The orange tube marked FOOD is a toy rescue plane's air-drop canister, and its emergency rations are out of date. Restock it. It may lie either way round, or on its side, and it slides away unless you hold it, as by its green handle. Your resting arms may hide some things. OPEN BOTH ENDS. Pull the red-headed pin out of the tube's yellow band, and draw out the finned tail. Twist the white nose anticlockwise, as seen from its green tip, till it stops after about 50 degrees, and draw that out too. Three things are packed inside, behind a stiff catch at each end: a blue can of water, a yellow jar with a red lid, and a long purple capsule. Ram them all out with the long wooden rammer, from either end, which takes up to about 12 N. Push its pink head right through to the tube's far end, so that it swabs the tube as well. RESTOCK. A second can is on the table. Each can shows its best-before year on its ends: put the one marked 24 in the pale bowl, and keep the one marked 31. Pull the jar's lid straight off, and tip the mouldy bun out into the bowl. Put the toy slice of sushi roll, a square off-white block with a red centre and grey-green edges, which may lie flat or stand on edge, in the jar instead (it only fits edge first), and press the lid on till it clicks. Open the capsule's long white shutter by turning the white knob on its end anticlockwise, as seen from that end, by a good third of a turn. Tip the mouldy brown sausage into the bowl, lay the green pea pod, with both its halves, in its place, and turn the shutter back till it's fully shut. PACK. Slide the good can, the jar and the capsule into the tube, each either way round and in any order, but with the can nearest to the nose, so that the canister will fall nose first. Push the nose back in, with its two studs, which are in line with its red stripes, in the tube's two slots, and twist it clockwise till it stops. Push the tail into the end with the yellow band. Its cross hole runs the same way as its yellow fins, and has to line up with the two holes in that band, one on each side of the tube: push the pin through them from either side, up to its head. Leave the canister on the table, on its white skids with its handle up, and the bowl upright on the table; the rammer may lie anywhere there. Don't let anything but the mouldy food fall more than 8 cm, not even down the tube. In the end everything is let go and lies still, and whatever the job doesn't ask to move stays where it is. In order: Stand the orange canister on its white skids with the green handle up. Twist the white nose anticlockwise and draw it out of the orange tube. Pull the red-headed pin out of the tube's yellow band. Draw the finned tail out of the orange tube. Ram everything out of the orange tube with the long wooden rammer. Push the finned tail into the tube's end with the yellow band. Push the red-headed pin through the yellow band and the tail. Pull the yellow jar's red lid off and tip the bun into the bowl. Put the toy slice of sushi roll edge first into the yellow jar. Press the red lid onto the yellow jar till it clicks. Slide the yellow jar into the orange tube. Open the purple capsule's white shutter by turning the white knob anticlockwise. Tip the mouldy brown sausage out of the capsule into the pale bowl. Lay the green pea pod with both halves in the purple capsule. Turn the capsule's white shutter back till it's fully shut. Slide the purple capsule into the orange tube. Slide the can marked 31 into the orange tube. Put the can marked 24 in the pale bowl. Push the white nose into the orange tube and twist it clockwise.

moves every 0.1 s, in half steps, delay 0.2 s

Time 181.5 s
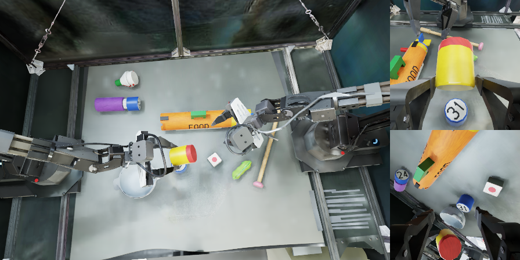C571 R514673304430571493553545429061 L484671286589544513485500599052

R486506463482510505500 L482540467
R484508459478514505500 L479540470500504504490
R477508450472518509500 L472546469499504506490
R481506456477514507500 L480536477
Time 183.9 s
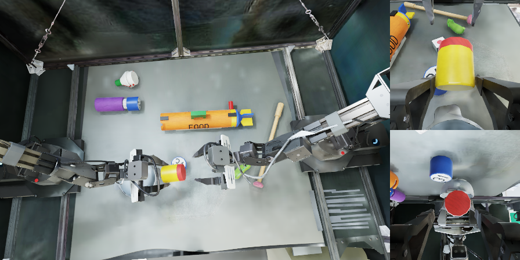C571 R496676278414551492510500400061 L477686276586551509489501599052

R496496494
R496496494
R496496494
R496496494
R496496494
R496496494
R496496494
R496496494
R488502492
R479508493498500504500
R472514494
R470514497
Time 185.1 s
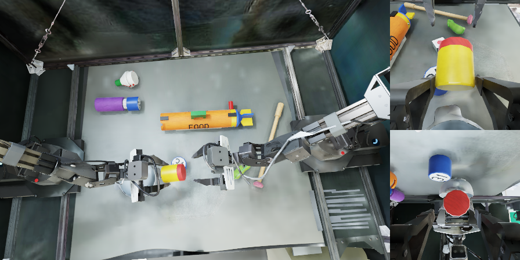C571 R495677277414550491510499400061 L477686276586551509489500599052

R471512500
R475510502
R478508505
R480506504
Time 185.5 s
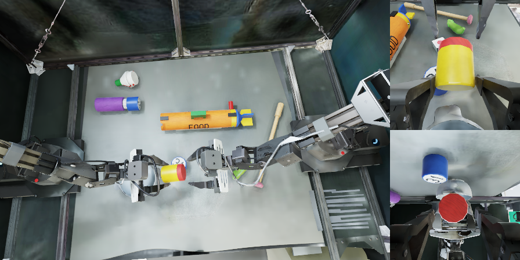C571 R490679275414550490511499401061 L477686276586551509489500599052

R481504507
R481506507
R483502508
R488500508
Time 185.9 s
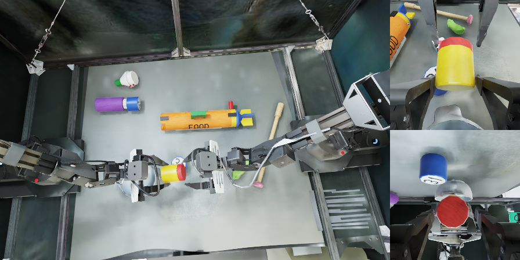C571 R488681275414550491511500401061 L477686276586551509489501599052

R490500507
R492498507
R495496506
R497498507
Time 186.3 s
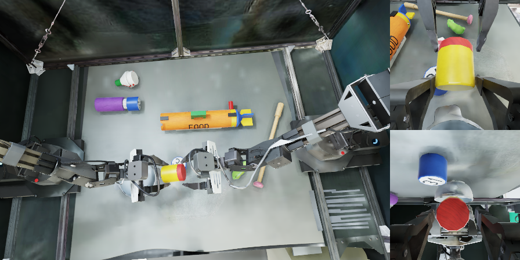C571 R486682275414550491511500401061 L477686276586551509489501599052

R497498507
R497498507
R497496507
R497496507
R497496507
R495496506
R497496507
R497498505
R497498507
R497498507
R497498507499502502475
R497496507499502502475
R497498505499502502484
R497498505501502503485
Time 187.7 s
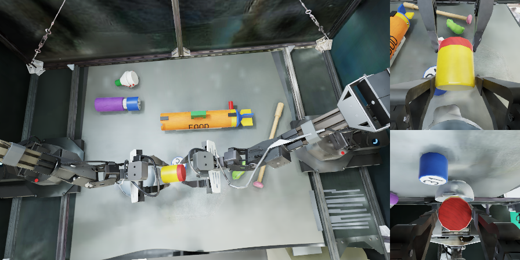C571 R486682276414550491510499401052 L477686276586551509490500599052

R497498505502502501485
R499498506
R499498506
R500494504
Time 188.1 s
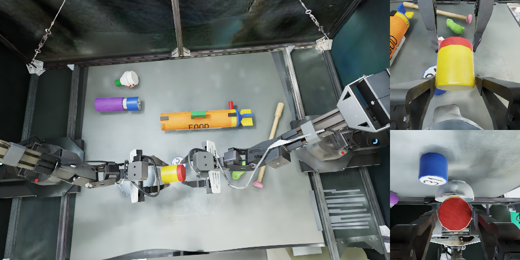C571 R486682275414550491510500400052 L477686276586551509490501599052

R502494505
R510494507
R516492508
R525488507
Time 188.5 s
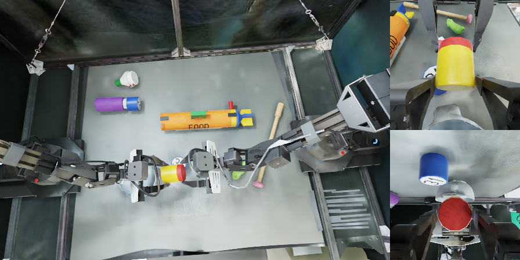C571 R486682276414550491510500400052 L477686276586551509489501599052

R531490505
R534492503 L495506496
R532494502 L497502497
R527490504 L497504497
